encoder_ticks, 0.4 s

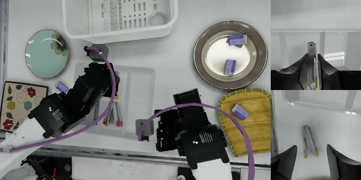R joints 16 78 53 -63 -33 -75, 192 -185 88, -11 53 -84, 99 7 -9, 58. L joints -46 108 85 -35 -17 -38, 346 1 98, 57 -15 -81, -9 -99 12, 17. Camera 298 -197 707, 2 20 -98, 1 -98 -20
2226,2934,2655,1336,1677,1195,58,1526,3277,3010,1654,1850,1620,17

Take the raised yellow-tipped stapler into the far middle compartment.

2267,2872,2570,1349,1800,1098,58,1515,3302,3060,1573,1787,1639,1
